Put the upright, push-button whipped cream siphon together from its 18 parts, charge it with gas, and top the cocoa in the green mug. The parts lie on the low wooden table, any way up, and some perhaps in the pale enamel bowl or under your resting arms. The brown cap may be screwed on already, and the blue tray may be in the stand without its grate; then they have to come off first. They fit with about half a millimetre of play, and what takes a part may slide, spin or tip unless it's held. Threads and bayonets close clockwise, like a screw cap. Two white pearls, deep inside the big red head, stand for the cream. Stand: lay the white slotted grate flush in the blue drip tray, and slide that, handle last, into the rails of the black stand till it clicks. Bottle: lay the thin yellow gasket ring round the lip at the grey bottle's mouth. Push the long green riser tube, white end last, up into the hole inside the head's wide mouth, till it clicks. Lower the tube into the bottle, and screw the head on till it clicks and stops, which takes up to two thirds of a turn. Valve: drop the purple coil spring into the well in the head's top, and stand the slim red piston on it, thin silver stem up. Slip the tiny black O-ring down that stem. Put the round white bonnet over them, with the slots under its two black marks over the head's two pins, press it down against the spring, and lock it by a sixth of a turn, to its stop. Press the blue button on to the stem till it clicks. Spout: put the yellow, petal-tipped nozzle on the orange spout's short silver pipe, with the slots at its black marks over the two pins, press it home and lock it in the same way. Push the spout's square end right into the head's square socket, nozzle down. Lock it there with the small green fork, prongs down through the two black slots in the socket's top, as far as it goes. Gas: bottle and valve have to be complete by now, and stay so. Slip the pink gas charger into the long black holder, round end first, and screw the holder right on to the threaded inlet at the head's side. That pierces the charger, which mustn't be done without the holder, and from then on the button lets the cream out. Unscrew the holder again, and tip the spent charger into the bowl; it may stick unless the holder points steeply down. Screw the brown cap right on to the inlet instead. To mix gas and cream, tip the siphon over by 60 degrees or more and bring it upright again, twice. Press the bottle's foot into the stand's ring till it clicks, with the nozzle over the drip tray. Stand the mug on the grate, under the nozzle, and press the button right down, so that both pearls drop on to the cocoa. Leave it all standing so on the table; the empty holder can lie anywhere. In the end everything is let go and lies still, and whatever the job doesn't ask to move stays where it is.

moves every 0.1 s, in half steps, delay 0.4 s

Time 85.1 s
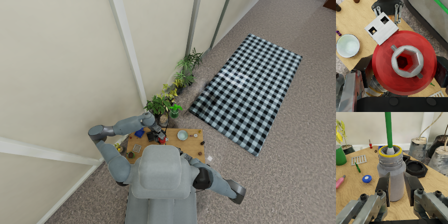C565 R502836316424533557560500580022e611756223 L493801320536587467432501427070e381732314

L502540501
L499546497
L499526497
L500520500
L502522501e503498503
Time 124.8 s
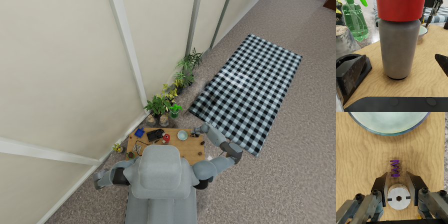C565 R570873351473596501502499600030e615746282 L492853328574525562564499424101e381773244

R503502499500500500487
R501502496500498500487
R503502497
R503502497
R503502497
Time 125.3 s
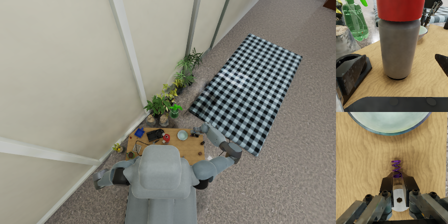C565 R570873351473596501501500600013e615746282 L492853328574525562565499424101e381773244

R503502497
R503502497
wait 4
R499468497502494501490 L470476501506504513500
R494436498503488503490 L441450502511510523500
R474414502511466512490 L418422505515514530500
R457410503518446521490 L423408502518518535500
R453412497522440522490 L441410500517518531500
R453414495524442523490 L458420499515518526500
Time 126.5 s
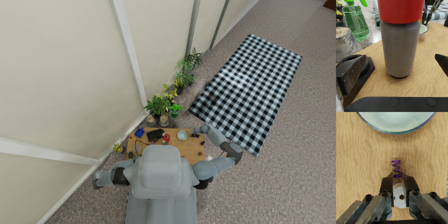C565 R571868349473596499497500600014e617743281 L486849328574529561562508422101e375766245

R445416495526442523490 L474442496510514520500
R446416497529444522490 L482454498509512518500e475444505
R440418497532446523490e512488477 L489458496509512518500e479448506
R438418497534446524490e509492478 L484454499510514520500
R434424491534446524490 L488454498510516520500
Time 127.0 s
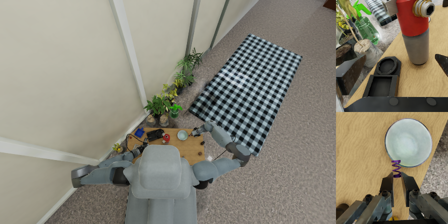C565 R561848347456590498450478583014e623735276 L470830330573541555544533417101e358742249

R434426491536448524490 L494452500512516521500
R432430488538450525490 L502458501510516520500
R438426478544442525490e497344575 L506462500511516518500
R437418469552434528490e498382544 L510466501511516518500
R431414460556432529490e500422519 L513472498509516518500
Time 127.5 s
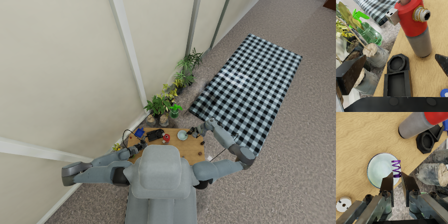C565 R545830346440580498427447543014e625728274 L467820329571550551527547416101e353728253

R425422461554436528490e501460504 L521472499506512513500
R424438469550448527490 L527476500506510508500
R431454479548458526490 L538482500503506503500
R435460481546460526490 L544488500
R436466483549462524490 L553496498
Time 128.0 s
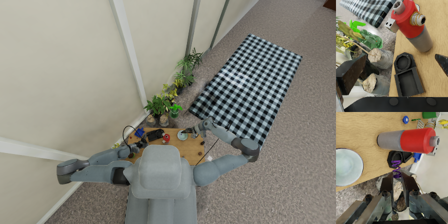C565 R530815342427568497433428483014e625712282 L469813329568557546508557418101e352723255

R435470485551464525490 L558502496
R439478482551466525490 L558508496
R440484483553468524490 L556512495
R446492484555472524490 L533510496e520550490
R447498487555474526490 L509506497e509520490
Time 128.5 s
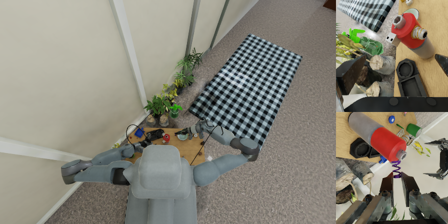C565 R515807338415553497464437431014e624713284 L480812329568558545504558419101e355732255

R456508488553476524490 L497504501
R461516491552478521490
R470516494542484518490 L501504498
R476514496533490515490e489548501 L498504499
R487506500516496508490e497534491 L498504499
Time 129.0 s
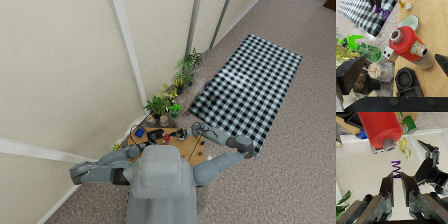C565 R502805335407535496495477403014e621719289 L487813329569557545505558419101e359743253

R492498504 L498504499
R498492506 L498504499
R499494504 L498504499
R497496501
R497496503
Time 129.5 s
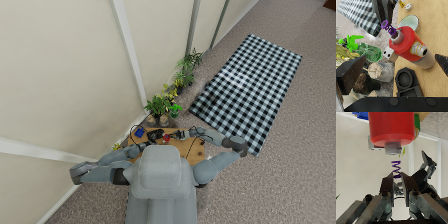C565 R498809333404527495505500400014e619727291 L487813329569557545505558419101e359743253

R497494503
R497494503
R496494501
R496494501
R497494501
R496494501
R496494501
R496494501
R496494501
R496494501
R497496501
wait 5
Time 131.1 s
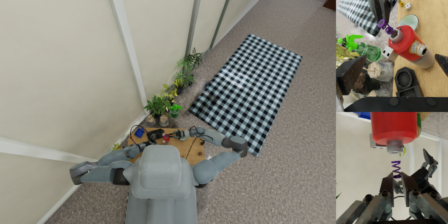C565 R497808334404527495505500400013e619727291 L487813329569557545505558419101e359743253

R500504500500502500490
R502510501498504499490
R504516501498506499490
R504518501496508499490e505520478
R505514497e506520477
R503504499
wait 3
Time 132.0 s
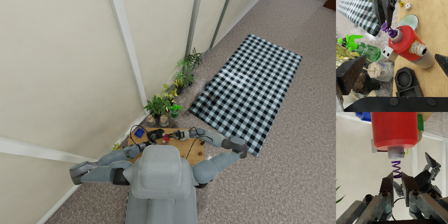C565 R498811334404527499500498400014e619729289 L487813329569557545505558419101e359743253

hold
R501502498
R503506499
R502508501
R502512501e500518487
R500514500e501522485
R502516501
R502518501
R500516500
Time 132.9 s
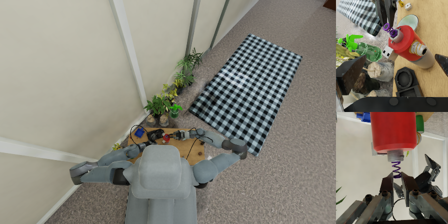C565 R498812334404527499501499400014e619731288 L487813329569557545505558419101e359743253

R502510501
R502504501e501508492
Re501508490
hold
hold
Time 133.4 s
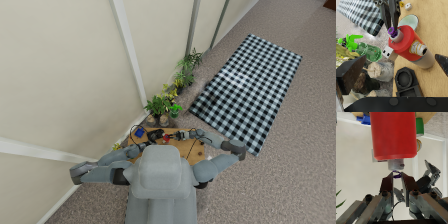C565 R498815334404527499500498400014e619734286 L487813329569557545505558419101e359743253

hold
hold
R502502501500502500529
R500502500500502500529
R500500500500500500524
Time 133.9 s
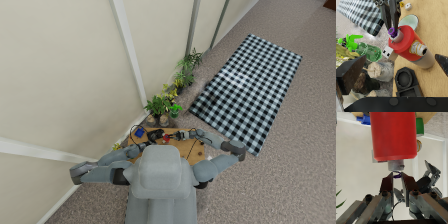C565 R498815334404527499500498400014e619735285 L487813329569557545505558419101e359743253

R498498499500500500508
hold
hold
hold
hold
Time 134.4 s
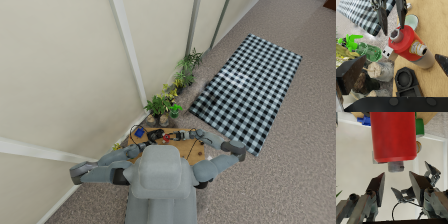C565 R498816334404528500500498400041e619735285 L487813329569557545505558419101e359743253

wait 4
R527492500 L486492485490482497460
R557486500 L472486470483462494460
R570482504 L476484463483464494460
R566484505 L483488469485474493460
R545484504e513496466 L476492484487472494463
R530488506e510504470 L469496486487468494475
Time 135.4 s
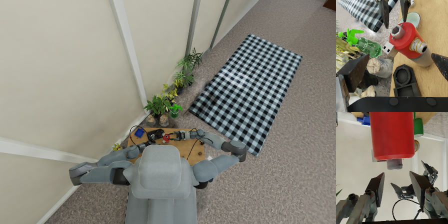C565 R503814333404527500500498400042e620734283 L483812327563559551517553417074e358742251

R518486502 L473498487487468494489
R520486498 L473502491487470494500
R511490497 L474504496490472492500
R502494501 L473508500490474492500
R497496501 L468512502490472492500
